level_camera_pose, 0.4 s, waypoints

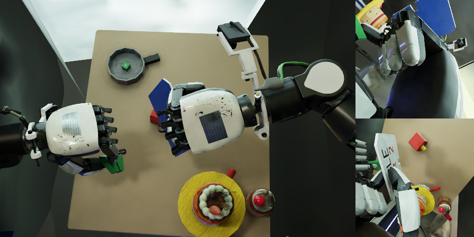R 21 646 220, -28 96 -7, 85 28 45, 4, tips 44 87 62, 44 58 68, 22 75 5, 35 74 -9, 46 75 -28. L -116 760 157, 51 55 -66, 86 -37 36, 10, tips 40 -92 69, 38 -54 71, 22 -73 14, 36 -74 -2, 50 -73 -16. Camera 870, 3 95 31, 100 -3 0
R505661305472596493585528545004t500500500i500500500m500500500r500500500l500500500 L471690289551555434586463536010t500500500i500500500m500500500r500500500l500500500

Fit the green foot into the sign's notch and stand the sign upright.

R509659308464592487586538533000t500501500 L478687295577522440563463568000
